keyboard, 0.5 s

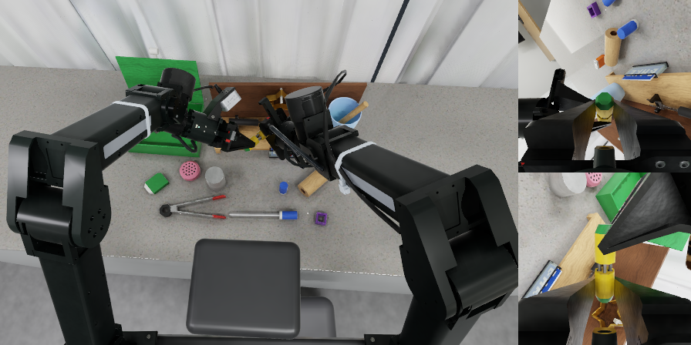R 4 637 351, -49 72 50, -50 -70 52, 20. L -34 636 323, 82 57 -2, -47 71 52, 20. Camera 814, -1 93 37, 100 2 0

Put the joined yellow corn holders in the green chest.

R> a12 s12 k1 q1 j1 x13 L> d3 r2 w3 i1 l1 x13
